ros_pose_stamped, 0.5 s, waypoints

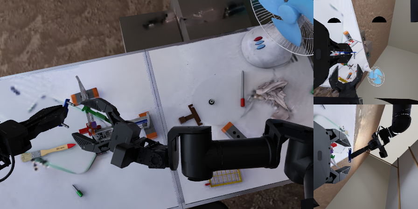R 469 135 261, 68 71 -17, 69 -56 46, 84. L 508 179 247, 39 -78 -49, -70 -60 39, 9. Camera 150 21 1112, 32 -11 -94, -33 -94 0
right_pose: {position: {x: 0.4687, y: 0.1353, z: 0.2613}, orientation: {x: -0.613, y: -0.459, z: -0.635, w: 0.103}}
right_gripper: {position: 0.0844}
left_pose: {position: {x: 0.5080, y: 0.1791, z: 0.2473}, orientation: {x: 0.819, y: -0.274, z: 0.358, w: 0.356}}
left_gripper: {position: 0.0092}

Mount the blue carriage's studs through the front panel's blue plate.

right_pose: {position: {x: 0.4693, y: 0.1351, z: 0.2619}, orientation: {x: -0.612, y: -0.459, z: -0.636, w: 0.103}}
right_gripper: {position: 0.0845}
left_pose: {position: {x: 0.5061, y: 0.1721, z: 0.2587}, orientation: {x: 0.809, y: -0.276, z: 0.366, w: 0.367}}
left_gripper: {position: 0.0000}
